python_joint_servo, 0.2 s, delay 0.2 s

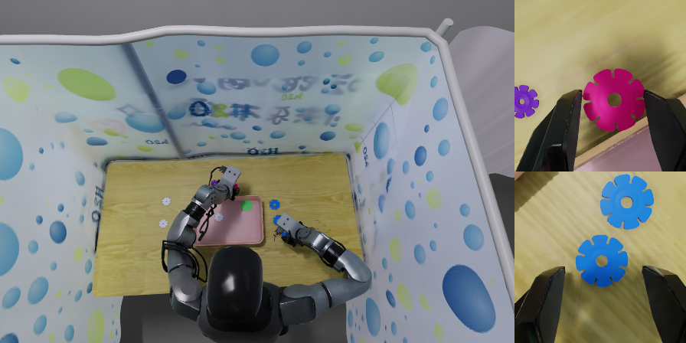R joints -45 -71 50 -23 59 50 10, 232 -148 34, 25 33 -91, 79 -61 0, 50. L joints -75 31 -43 30 -71 66 16, 384 65 60, 43 -23 -87, -45 -89 2, 39. Camera 44 -23 1134, 36 0 -93, 4 -100 2
right.servo_j([-0.778, -1.235, 0.865, -0.400, 1.034, 0.869, 0.176])
right.gripper.move(0.050)
left.servo_j([-1.302, 0.541, -0.743, 0.524, -1.242, 1.143, 0.286])
left.gripper.move(0.039)

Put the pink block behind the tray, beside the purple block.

left.servo_j([-1.345, 0.453, -0.790, 0.775, -1.143, 1.017, 0.206])
left.gripper.move(0.029)
